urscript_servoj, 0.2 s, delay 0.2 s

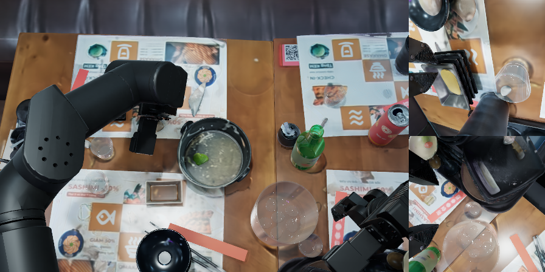R joints -64 -83 64 -154 6 29 91, 267 -218 225, 0 -1 -100, 74 67 0, 59. L joints 84 163 52 -60 -36 -34 -63, 587 260 79, 31 52 -79, -4 84 54, 15. Camera 144 51 1057, 34 1 -94, 2 -100 0
servoj([-1.1120, -1.4442, 1.1255, -2.6871, 0.1090, 0.5058, 1.5875]) # right
rq_move(115) # right
servoj([1.4708, 2.8521, 0.9132, -1.0558, -0.6292, -0.5963, -1.1078]) # left
rq_move(220) # left

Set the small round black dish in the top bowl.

rq_move(112) # right
servoj([1.4080, 2.6164, 1.0140, -1.3973, -0.5902, -0.3550, -1.1242]) # left
rq_move(203) # left
